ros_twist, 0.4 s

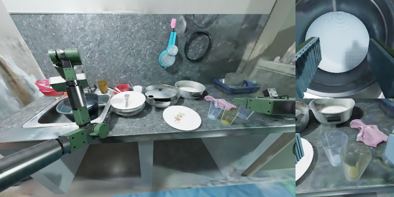R 508 -431 203, 91 0 -42, 0 -100 0, 86. L 689 447 147, 47 26 -84, 47 -88 -1, 48. Base. Head 0 31. Camera 134 1 445, 85 1 -52, 1 -100 -1

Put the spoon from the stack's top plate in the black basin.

right_twist: {linear: {x: 0.000, y: 0.000, z: 0.000}, angular: {x: 0.00, y: 0.00, z: 0.00}}
right_gripper: {position: 0.086}
left_twist: {linear: {x: -0.051, y: -0.070, z: 0.112}, angular: {x: 0.06, y: -0.13, z: -0.01}}
left_gripper: {position: 0.048}
cmd_vel: {linear: {x: 0.000, y: 0.000}, angular: {z: 0.000}}
head: {pan: 0.00, tilt: 0.00}
